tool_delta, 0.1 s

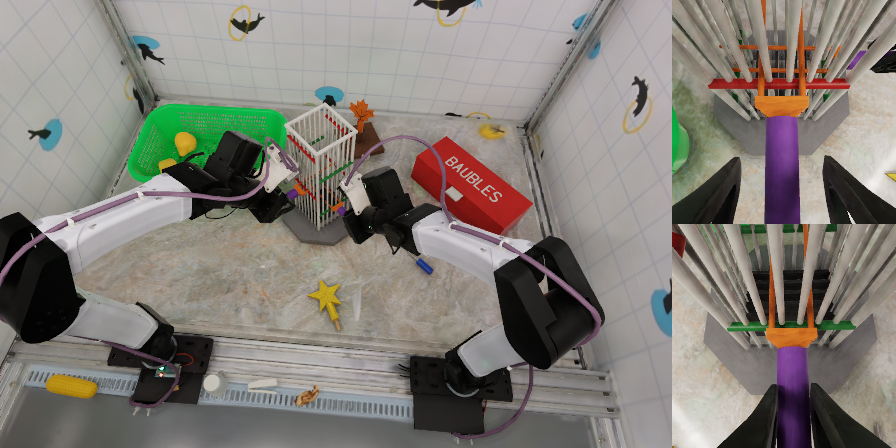R 48 725 461, -43 74 52, 77 1 63, 18. L -96 673 471, 50 76 41, 63 0 -77, 46. Camera 829, 2 85 52, 100 -2 0

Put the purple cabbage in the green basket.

R493499501500499500482 L500500500500500500499
